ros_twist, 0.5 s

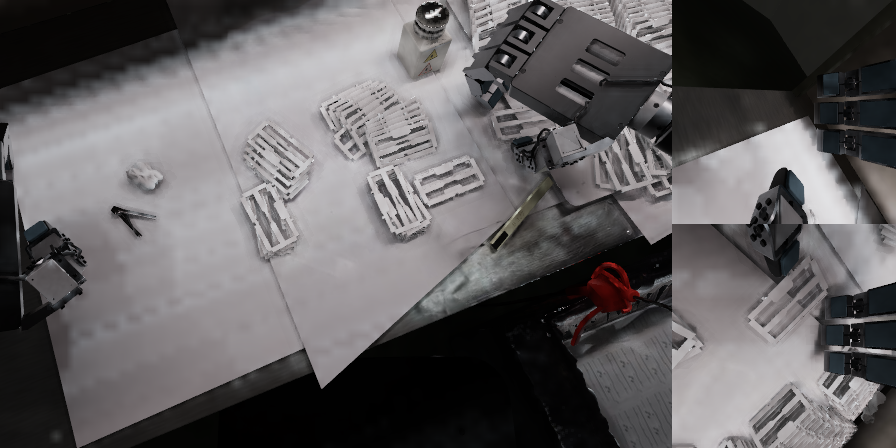R 588 -195 21, 15 -22 -97, -97 -20 -10, 58, tips -108 -59 135, -120 -125 135, -94 -143 136, -71 -163 128. L 444 388 114, 26 44 -86, 65 57 49, 43, tips -108 65 132, -109 113 132, -85 132 132, -61 151 125. Camera 288 57 547, 29 -1 -96, -2 -100 0

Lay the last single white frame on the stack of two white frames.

right_twist: {linear: {x: 0.003, y: 0.001, z: 0.000}, angular: {x: 0.01, y: -0.01, z: 0.00}}
right_gripper: {position: 0.037}
right_thumb: {thumb_x: 0.001, thumb_y: -0.003, thumb_z: -0.002}
right_index: {index_x: 0.015, index_y: 0.019, index_z: -0.004}
right_middle: {middle_x: 0.028, middle_y: 0.038, middle_z: -0.014}
right_ring: {ring_x: 0.025, ring_y: 0.036, ring_z: -0.010}
left_twist: {linear: {x: 0.000, y: 0.000, z: 0.000}, angular: {x: 0.00, y: 0.00, z: 0.00}}
left_gripper: {position: 0.042}
left_thumb: {thumb_x: 0.000, thumb_y: 0.000, thumb_z: 0.000}
left_index: {index_x: 0.000, index_y: 0.000, index_z: 0.000}
left_middle: {middle_x: 0.000, middle_y: 0.000, middle_z: 0.000}
left_ring: {ring_x: 0.000, ring_y: 0.000, ring_z: 0.000}
